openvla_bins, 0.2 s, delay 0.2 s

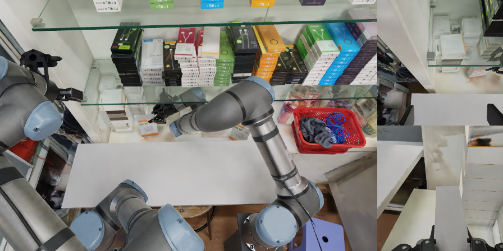R -205 -36 1190, -84 41 34, -18 -82 54, 32. L -403 -86 737, -3 7 100, 100 -3 3, 88. Camera 1127, -1 -54 -84

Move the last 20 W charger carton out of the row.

128 128 128 128 128 128 1 128 128 128 128 128 128 255
